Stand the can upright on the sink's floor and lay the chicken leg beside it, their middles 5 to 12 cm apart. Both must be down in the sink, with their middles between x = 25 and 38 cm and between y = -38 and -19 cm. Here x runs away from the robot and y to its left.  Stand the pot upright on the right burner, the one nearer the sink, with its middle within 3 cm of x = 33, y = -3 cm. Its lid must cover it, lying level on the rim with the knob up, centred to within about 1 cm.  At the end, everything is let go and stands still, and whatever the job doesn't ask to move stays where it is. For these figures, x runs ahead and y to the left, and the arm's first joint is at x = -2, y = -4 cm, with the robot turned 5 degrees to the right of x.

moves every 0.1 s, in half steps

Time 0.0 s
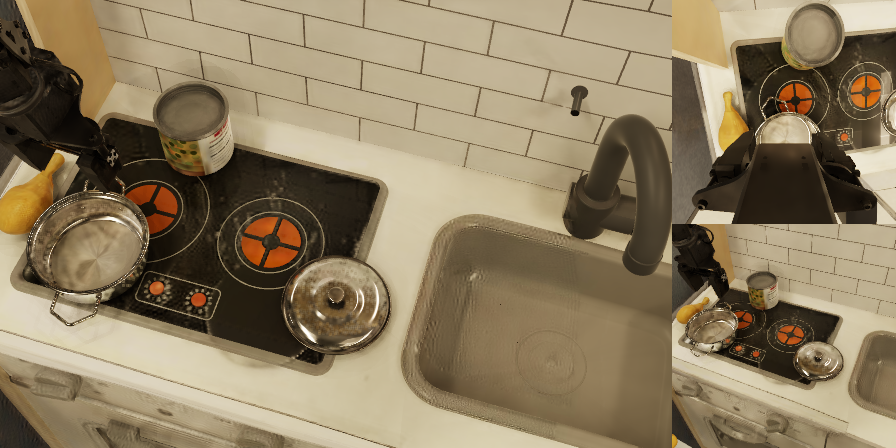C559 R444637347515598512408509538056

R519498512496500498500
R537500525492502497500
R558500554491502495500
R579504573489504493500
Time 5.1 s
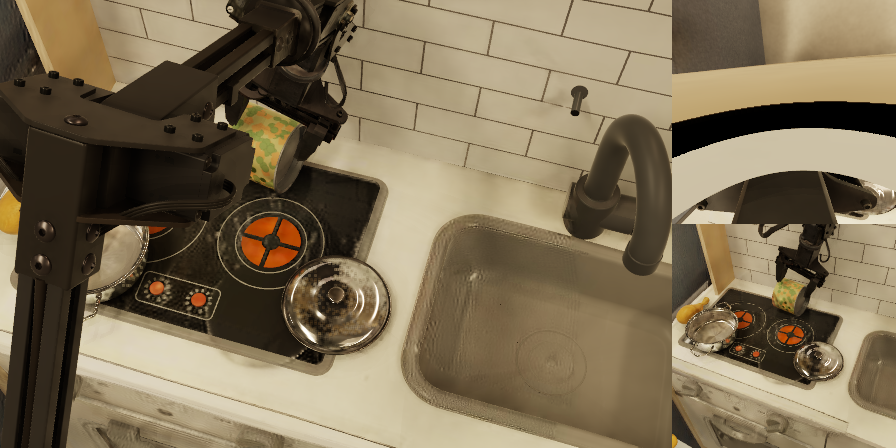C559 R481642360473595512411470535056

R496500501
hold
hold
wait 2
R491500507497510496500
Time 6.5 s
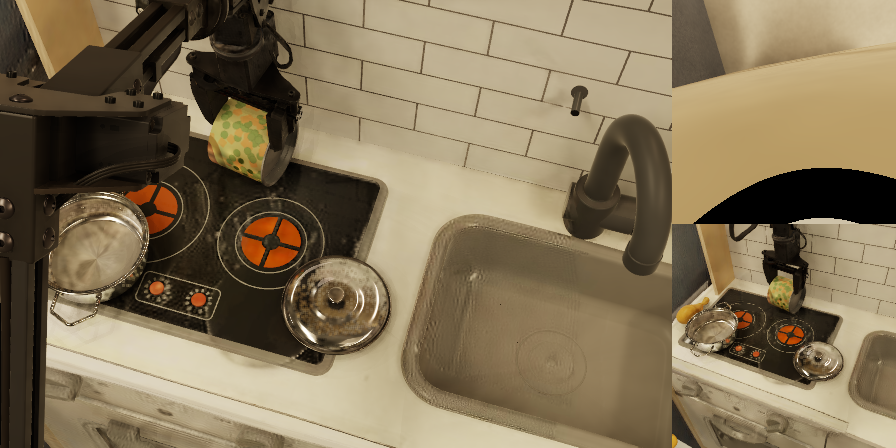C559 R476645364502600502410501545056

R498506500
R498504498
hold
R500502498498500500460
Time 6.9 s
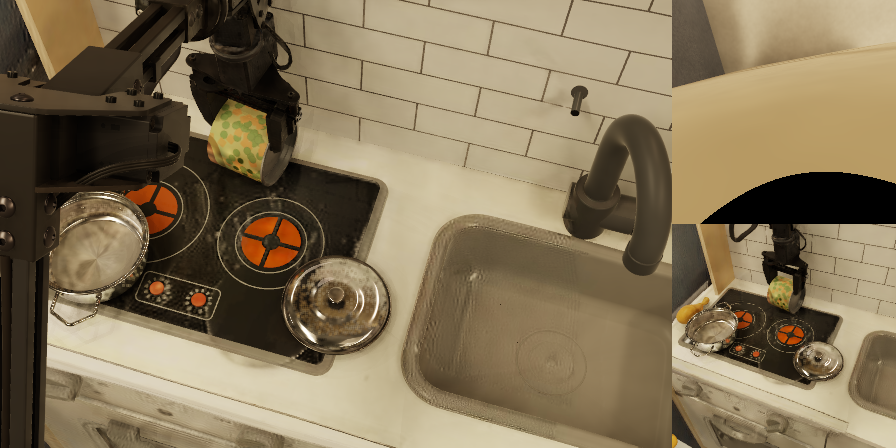C559 R476646364502600502411501545056

R498502498498500502460
R498502500498500500460
R498502498498500500460
R500500498500500502460
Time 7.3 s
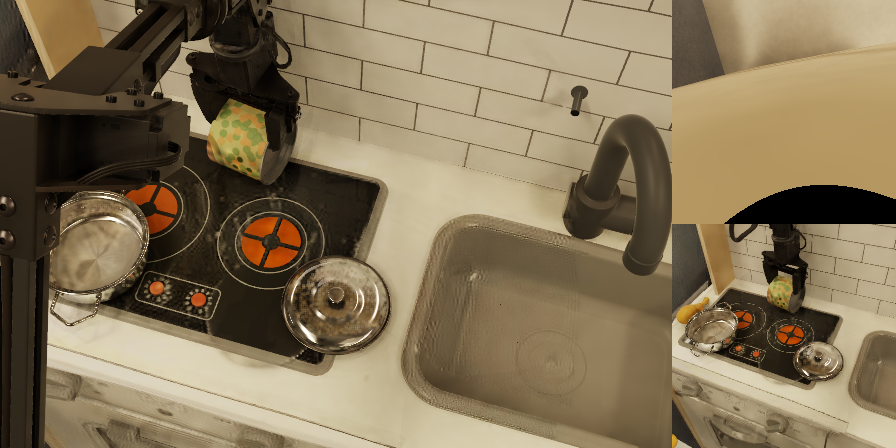C559 R476646364502600502411501545054

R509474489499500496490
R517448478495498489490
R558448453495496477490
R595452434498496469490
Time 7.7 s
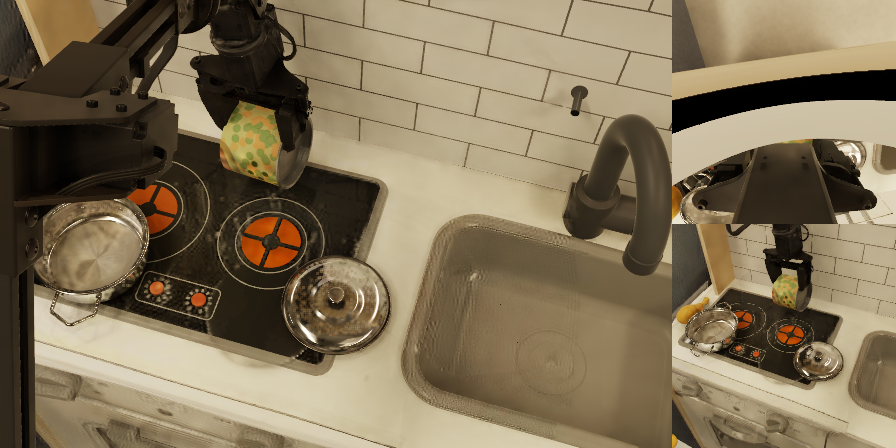C559 R481640358513599496409514540054

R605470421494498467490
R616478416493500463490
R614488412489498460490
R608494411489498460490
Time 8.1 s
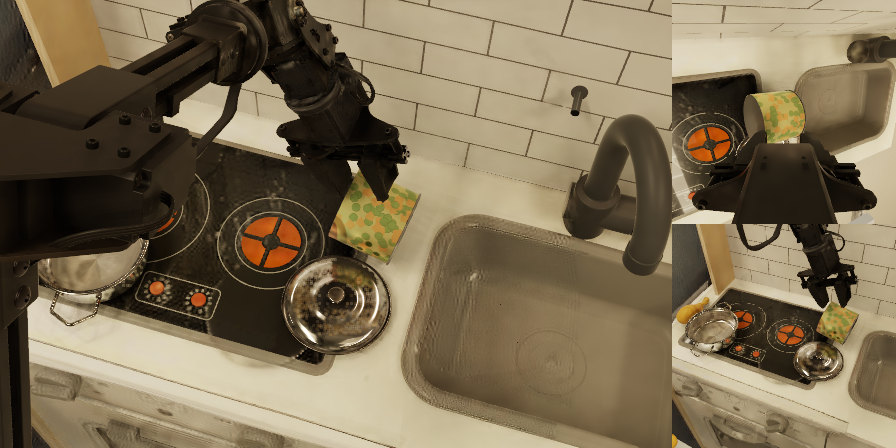C559 R500639344537592490414538534034

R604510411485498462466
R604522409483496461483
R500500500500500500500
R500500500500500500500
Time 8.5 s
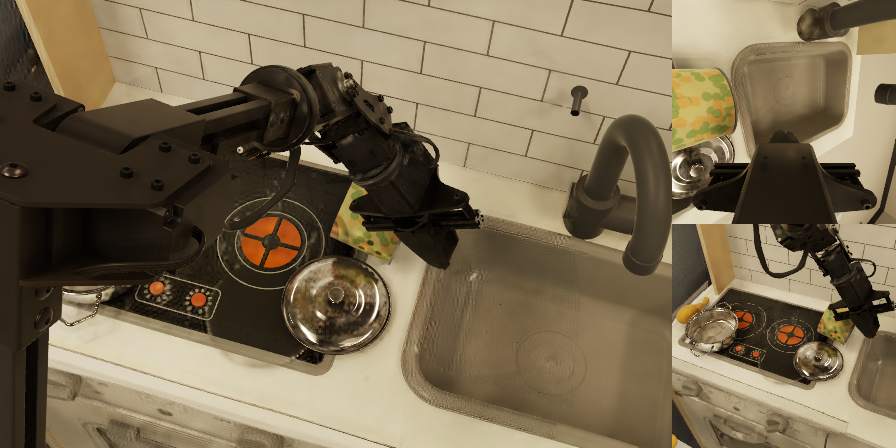C559 R514641331555582484423557530000

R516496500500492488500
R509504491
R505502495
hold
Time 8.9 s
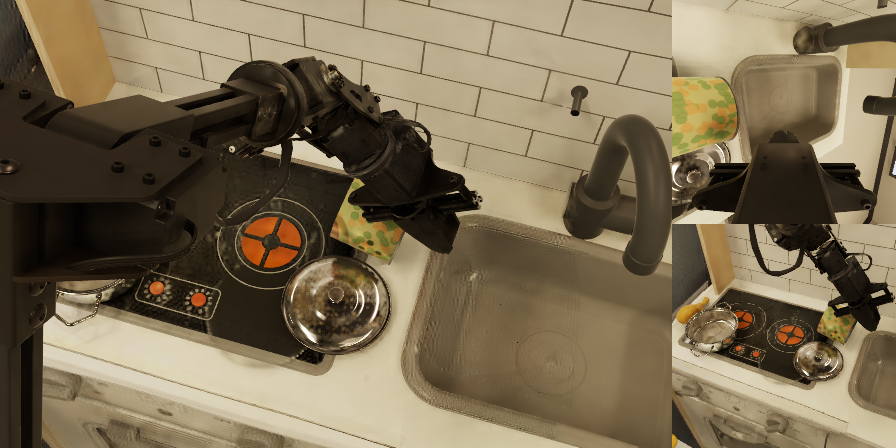C559 R515640332559579486425561527000

hold
R502476500505504507540
R501450504509506511540
R469456534511510528540
R438468563515512542525
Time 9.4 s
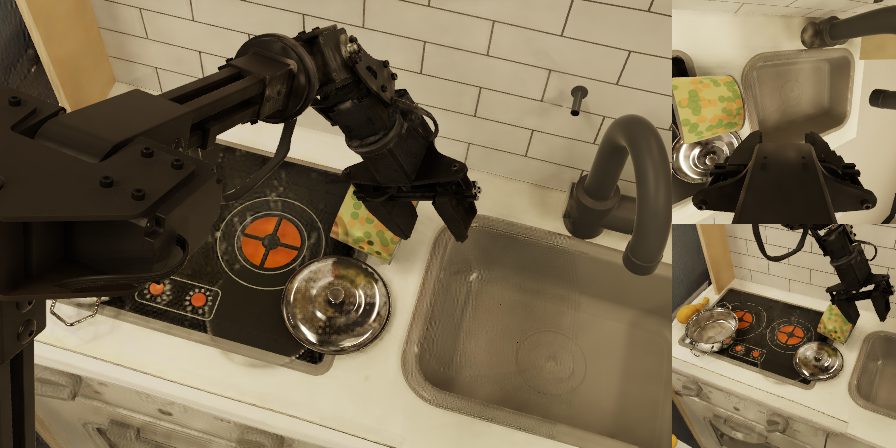C559 R513636333548587485420550532044

R433492568513510540512
R438506561510508534500
R457522539503502521500
R477526523503500510500
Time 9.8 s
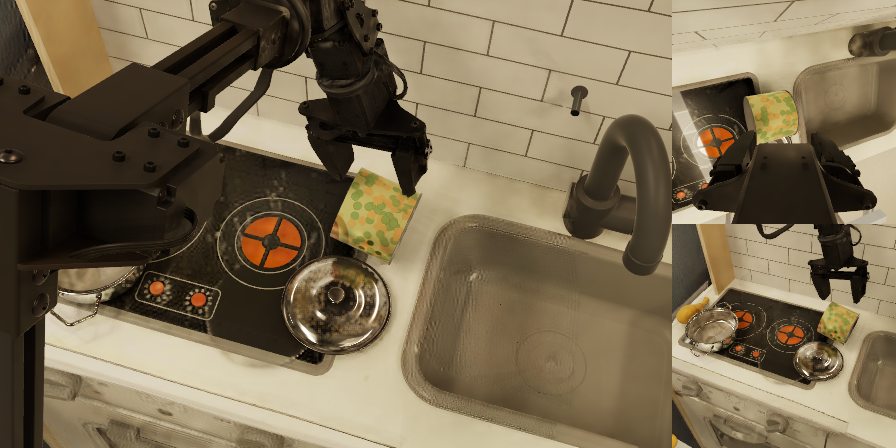C559 R502636344525596490413527542055

R489516511
R495506505
R495500505
R497498508
R497498506
R497498508
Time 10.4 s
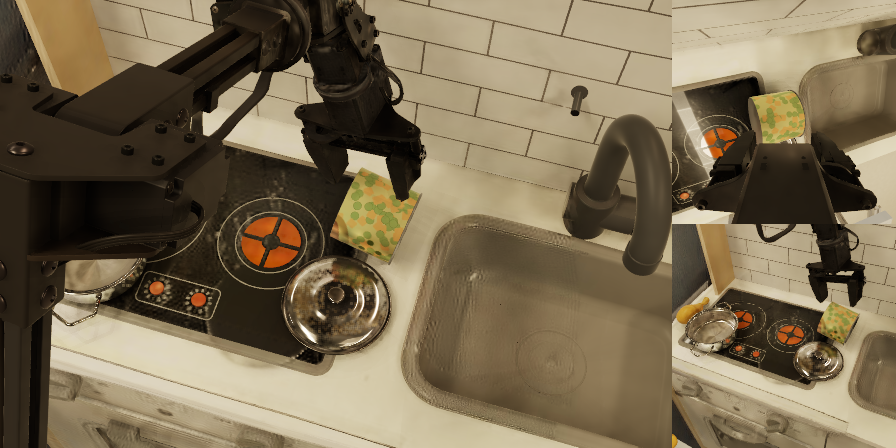C559 R501637345523597490413526543055

R498500504
hold
hold
hold
R505516491499500504500
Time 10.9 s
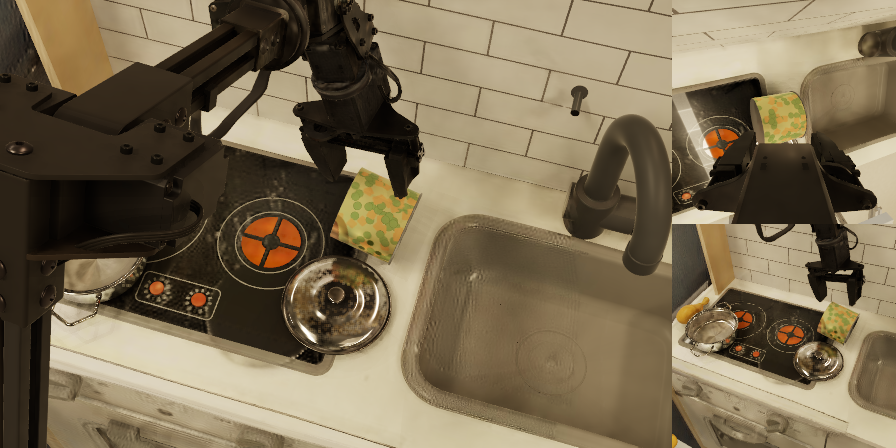C559 R501637345523597491413525542055

R512534481499500508500
R514532484501500510500
R510526487502502512500
R513514490503502508500
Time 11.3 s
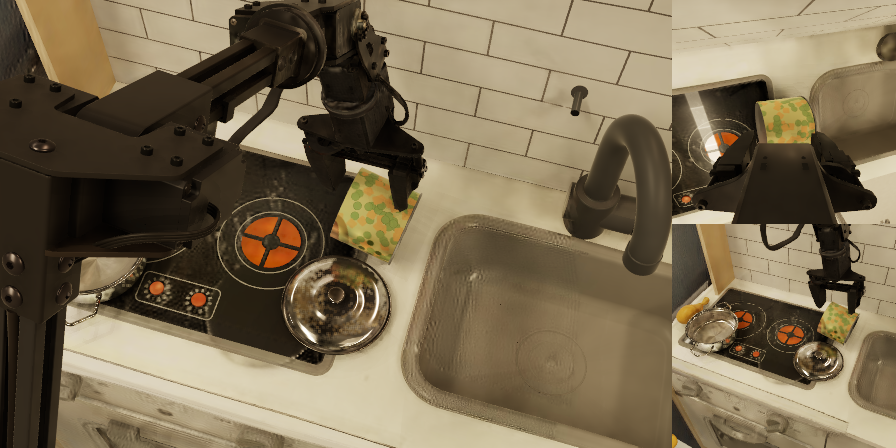C559 R501642345517598495410518541055

R518510486
R520508484500502502500
R522506485499504504500
R518506486501504508500
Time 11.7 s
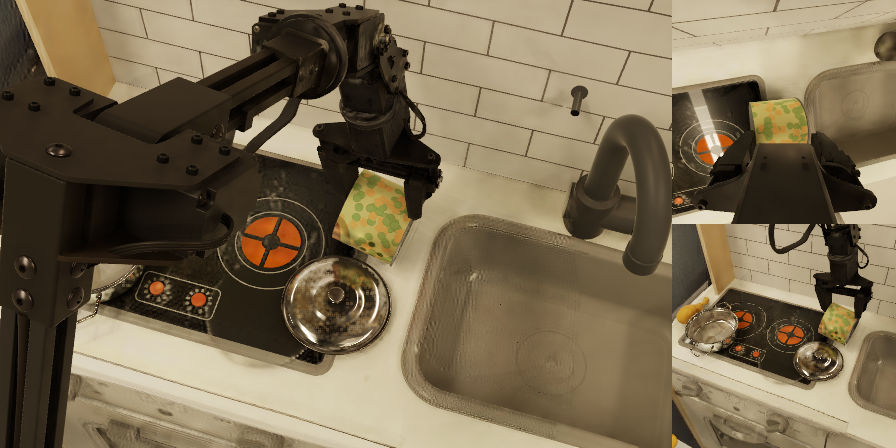C559 R504642344515599496410516541055

R513508490504504513500
R513506492506502513500
R515506492506502513500
R515504494506502513500
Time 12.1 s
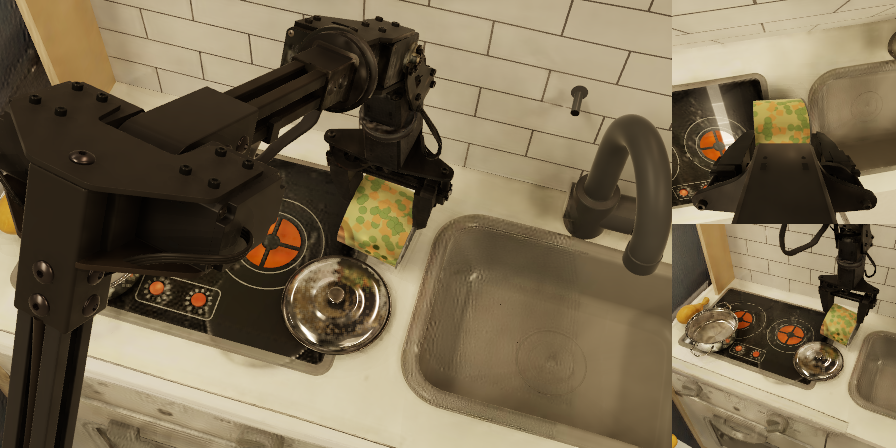C559 R505644343504600500409504541055

R515506494506504513500
R511504495506502513500
R505508495504500515500
R503510494503500510500
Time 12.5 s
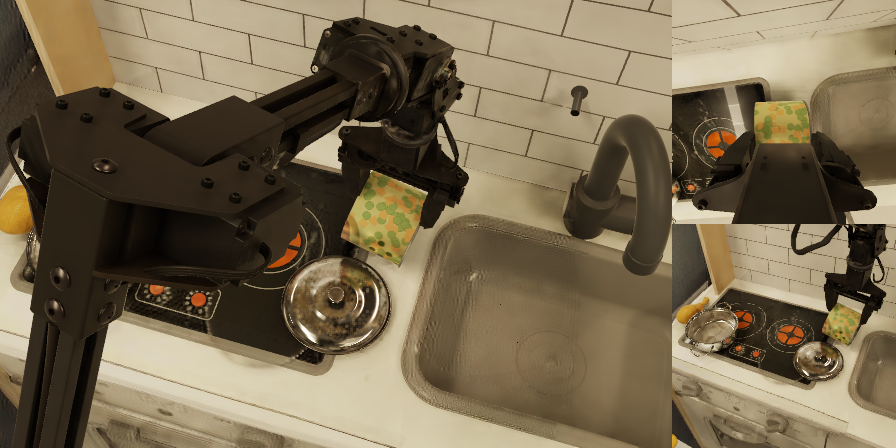C559 R506643344496600506409494541055

R503514494499502506500
R503512494
R503508494500500502500
R502506496
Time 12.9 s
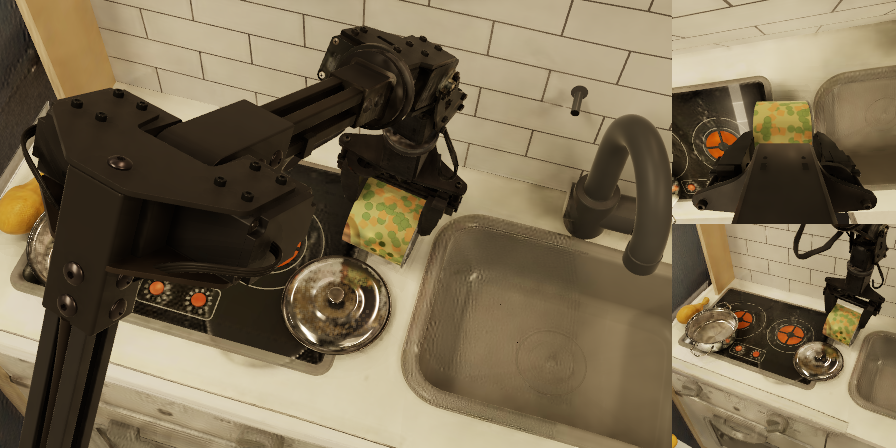C559 R506645343494600506409492541055

R503504494
R503502494
R503502494
R504500497
R502500496
hold
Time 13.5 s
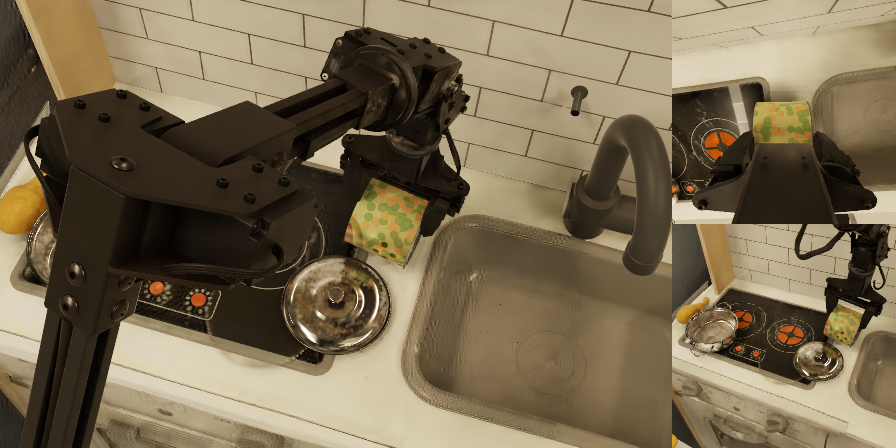C559 R506645343494600506409492541055

hold
hold
hold
R500500500500500502460
R500500500500500500460
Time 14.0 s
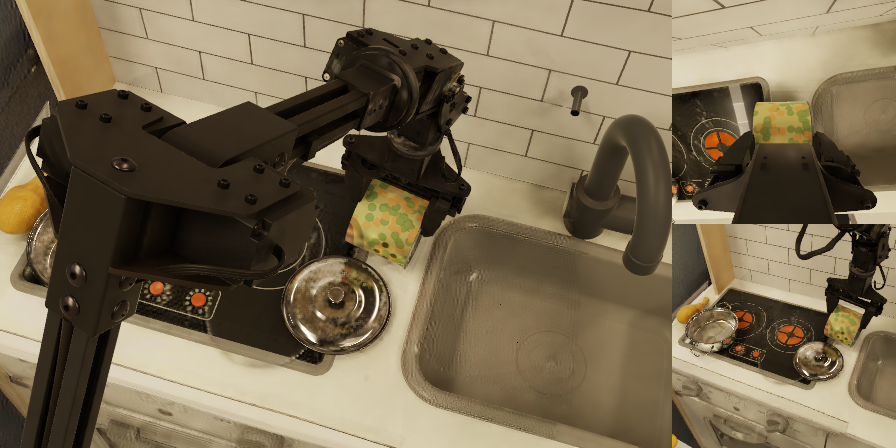C559 R506645343493600506409491541055

R500500500500500500460
R500500502500500500460
R500500500500500500460
R501472492495498489490
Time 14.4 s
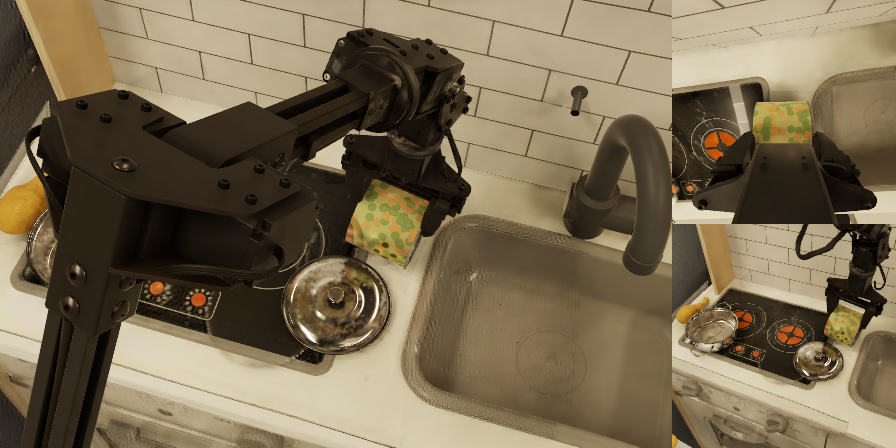C559 R507645343494600506409493541054

R502442484491494479490
R543448451486494456490
R585466422484494439490
R594504409478492435490
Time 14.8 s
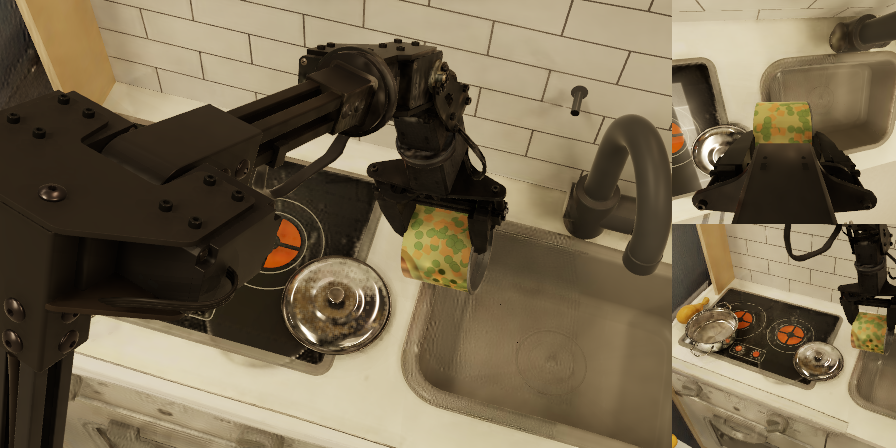C559 R517640332529596494411529535054

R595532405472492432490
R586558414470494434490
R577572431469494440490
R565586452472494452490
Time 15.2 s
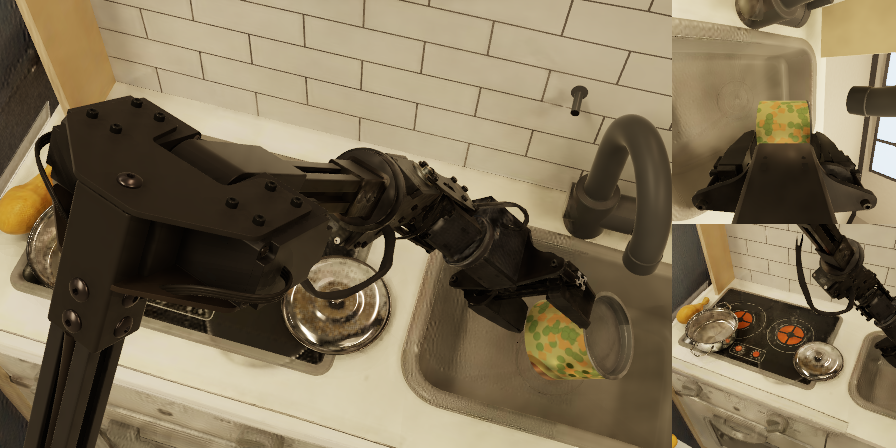C559 R536649318572568483436573523045

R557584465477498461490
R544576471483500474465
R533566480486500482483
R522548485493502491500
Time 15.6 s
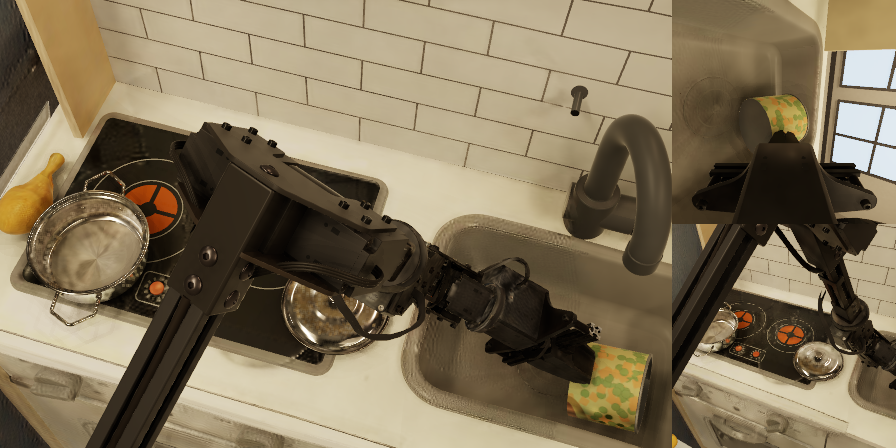C559 R544662314582552478450585514000

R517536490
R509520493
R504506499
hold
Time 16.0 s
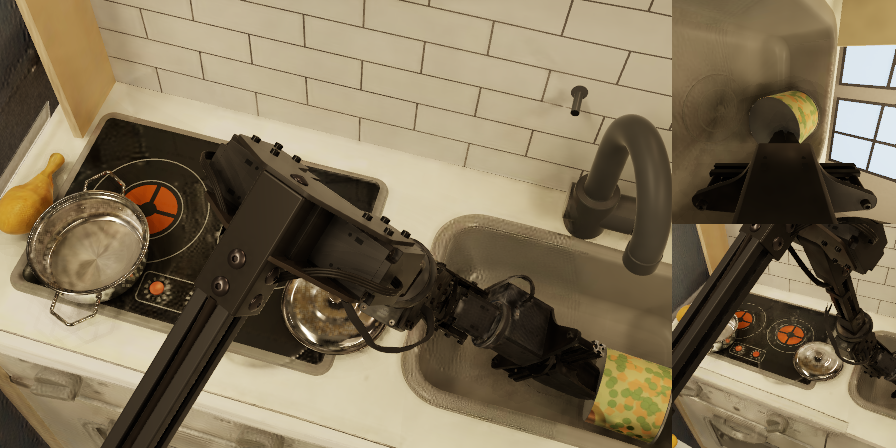C559 R545666313582551476451586513000

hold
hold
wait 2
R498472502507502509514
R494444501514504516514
